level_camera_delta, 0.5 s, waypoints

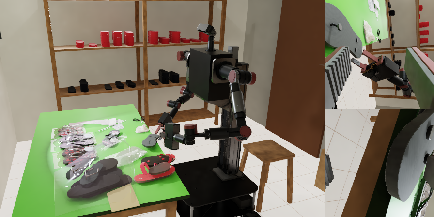R -31 869 1828, -50 52 -69, -31 -86 -42, 70. L -4 713 1544, -49 21 85, 4 -97 26, 42. Camera 868, 0 34 94, 100 0 0

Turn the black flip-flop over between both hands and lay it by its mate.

R500499500499500501500 L487498519519511496499
